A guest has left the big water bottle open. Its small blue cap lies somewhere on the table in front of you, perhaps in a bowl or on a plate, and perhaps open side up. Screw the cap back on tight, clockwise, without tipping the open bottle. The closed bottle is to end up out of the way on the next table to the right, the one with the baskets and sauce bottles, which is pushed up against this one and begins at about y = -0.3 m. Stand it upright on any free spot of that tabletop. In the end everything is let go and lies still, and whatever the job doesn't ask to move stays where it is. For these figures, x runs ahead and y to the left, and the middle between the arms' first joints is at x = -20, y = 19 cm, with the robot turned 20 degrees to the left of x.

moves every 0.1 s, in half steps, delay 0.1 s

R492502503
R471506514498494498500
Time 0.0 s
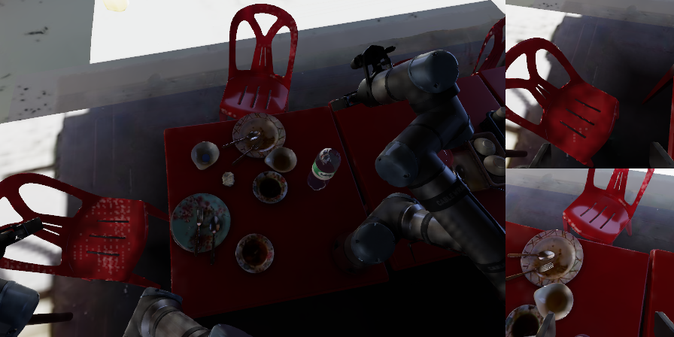C565 R565667382478586546591501542087 L361666289476586545591502542088

R438514530494486494500
R394526548491478489500
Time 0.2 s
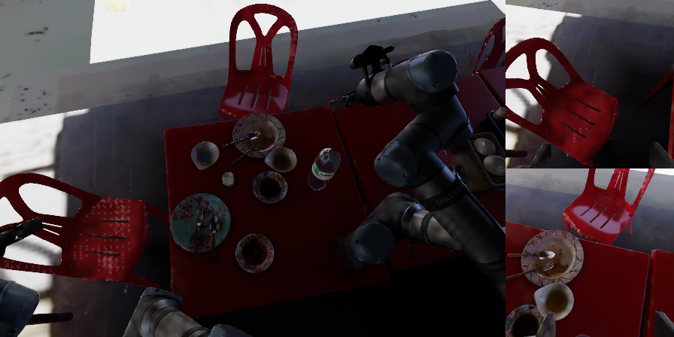C565 R564667383478586546590501543087 L361666289476586545591502542088

R347540563487468485500
R302562576483460481500
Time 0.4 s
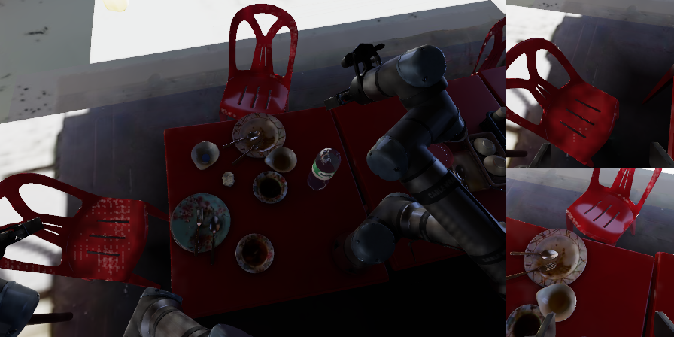C565 R558669385478587543589500546087 L361666289476586545591502542088

R262588579480454476500
R305576562485462481500
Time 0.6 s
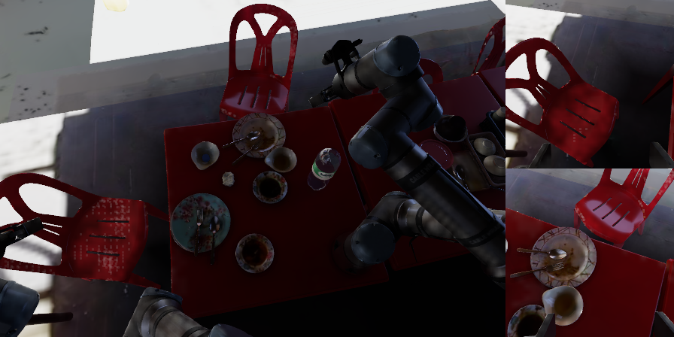C565 R547672390478590539585498553087 L361666289476586545591502542088

R281600556484458479500
R256628548482454477500
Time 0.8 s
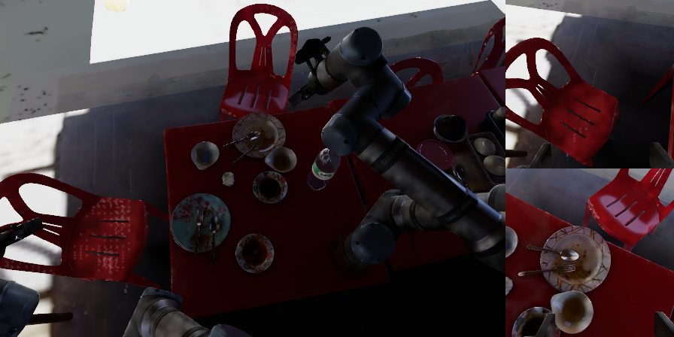C565 R534677394479592533579496561087 L361666289476586545591502542088

R301608536485462481500
R273642527484456479500
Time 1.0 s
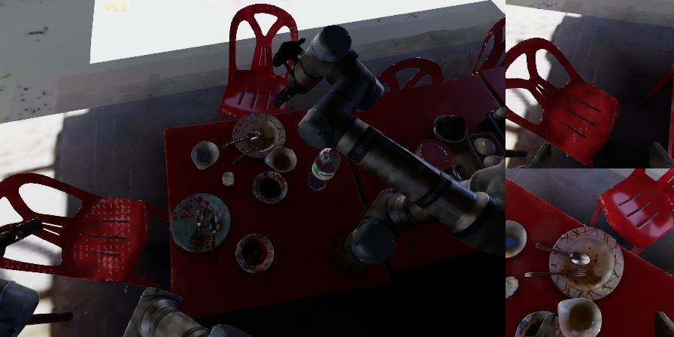C565 R521684397480594528574495567087 L361666289476586545591502542088

R332610516487468485500
R301646507485462481500
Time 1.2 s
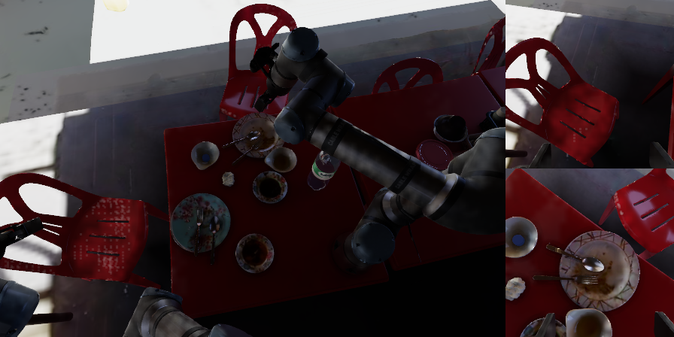C565 R508691399482596523567495574087 L361666289476586545591502542088

R276682496484456479500
R316654493485464483500
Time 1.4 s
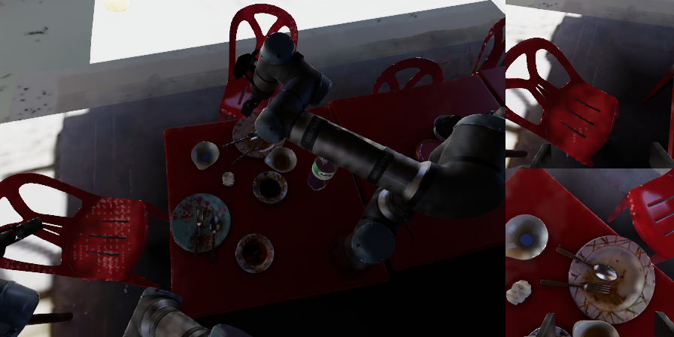C565 R497699400484597519562494579087 L361666289476586545591502542088

R299686477483460481500
R355640479489470487500
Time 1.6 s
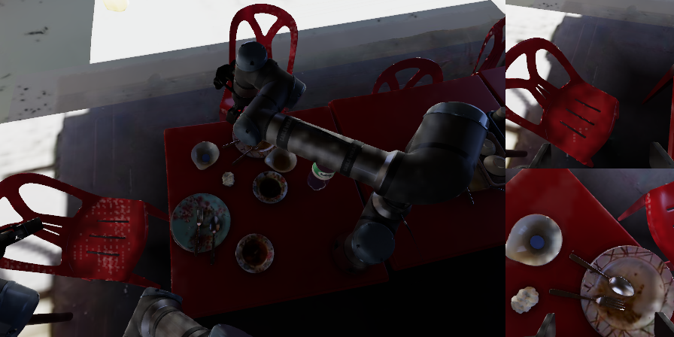C565 R484710400487598514554495584087 L361666289476586545591502542088

R342670466487466485500
R337694454485464483500
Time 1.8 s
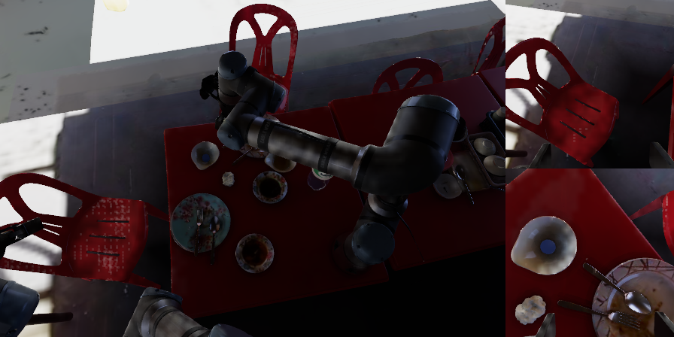C565 R474719398490599511548496588087 L361666289476586545591502542088

R371658460489470485500
R371672452487470485500
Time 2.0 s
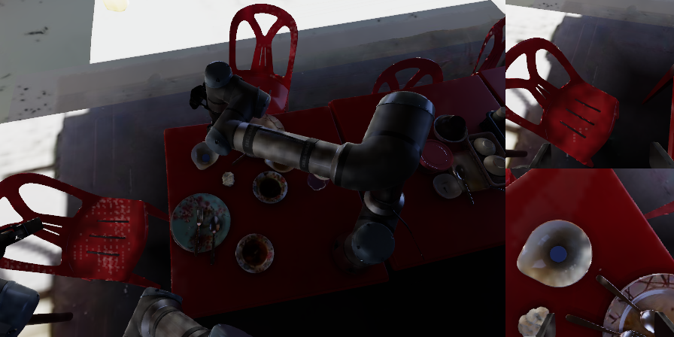C565 R465730396492599507542496591087 L361666289476586545591502542088

R385666449489472485500
R398656448489474487500
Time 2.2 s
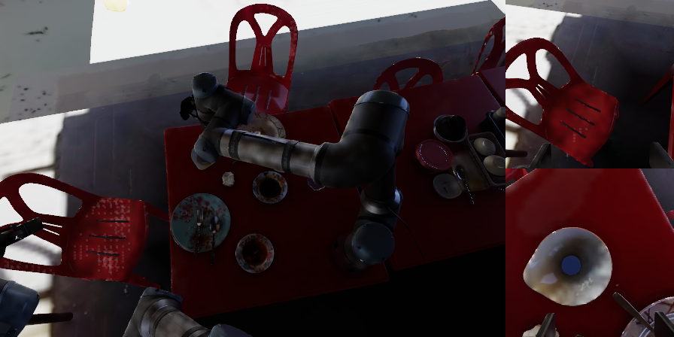C565 R458740393495600504536498593087 L361666289476586545591502542088

R419628456493478489500
R446588468494486494500
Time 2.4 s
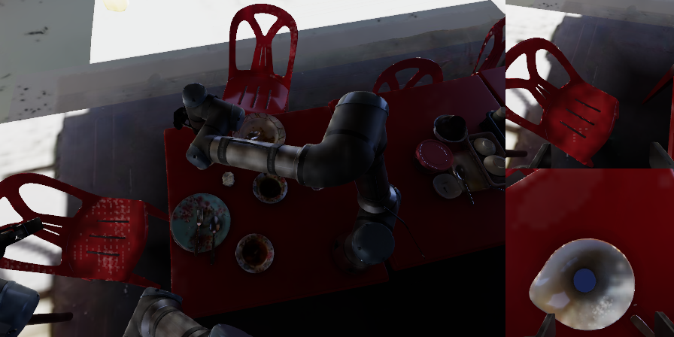C565 R451749390498600502530499595087 L361666289476586545591502542088

R467552480496490496500
R483528489
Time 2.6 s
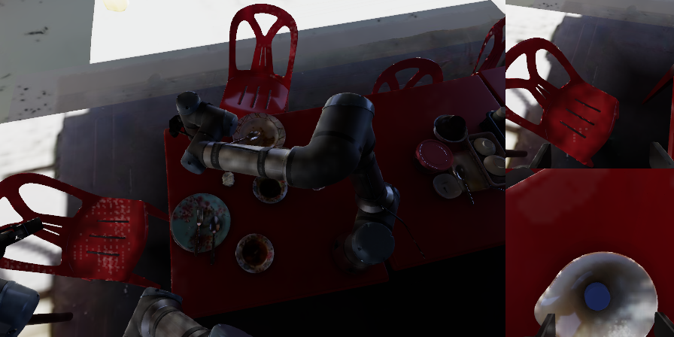C565 R448756388500600501527500596087 L361666289476586545591502542088

R490514495
R494506498
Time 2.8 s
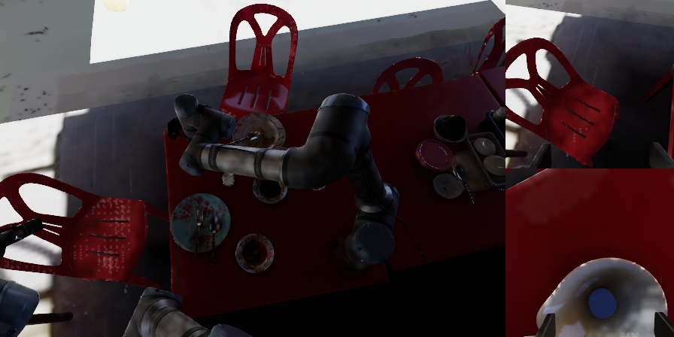C565 R446758388500600500526500597087 L361666289476586545591502542088

R496504500
hold
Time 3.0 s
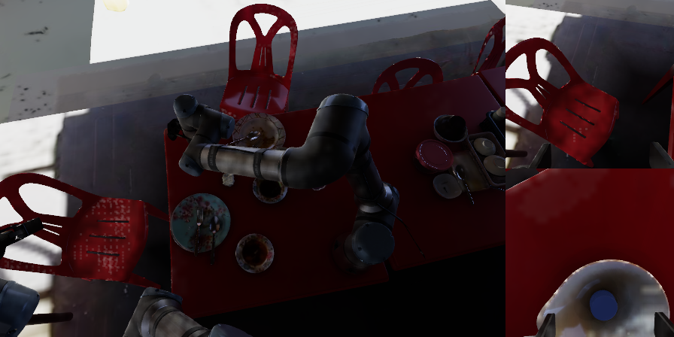C565 R446758387500600500525500597087 L361666289476586545591502542088

hold
hold
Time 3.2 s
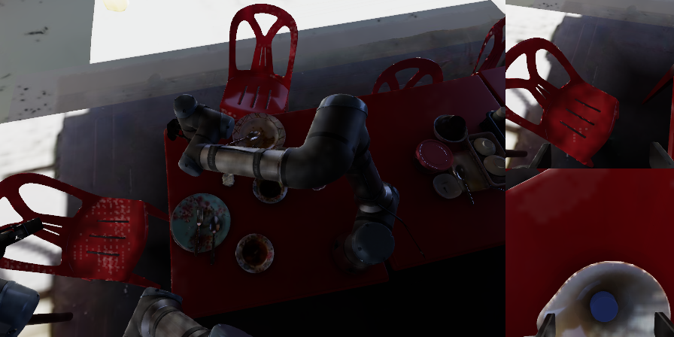C565 R446758387500600500525500597087 L361666289476586545591502542088

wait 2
R504502500500502500460
R506506500500502500460
